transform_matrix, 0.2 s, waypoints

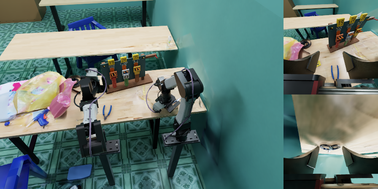R 270 -249 12, 14 -22 -96, 84 54 0, 86. L 320 217 220, 97 -22 -9, -22 -98 0, 87. Camera -539 74 974, 69 -10 -72, -14 -99 0
right matrix: -0.520 0.842 0.144 0.270 0.812 0.540 -0.220 -0.249 -0.263 0.003 -0.965 0.012; gripper: 0.086
left matrix: 0.087 -0.218 0.972 0.320 -0.017 -0.976 -0.218 0.217 0.996 0.003 -0.089 0.220; gripper: 0.087

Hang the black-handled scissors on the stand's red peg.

right matrix: -0.522 0.841 0.145 0.270 0.812 0.541 -0.220 -0.248 -0.263 0.003 -0.965 0.012; gripper: 0.059
left matrix: 0.087 -0.218 0.972 0.320 -0.017 -0.976 -0.218 0.217 0.996 0.003 -0.088 0.220
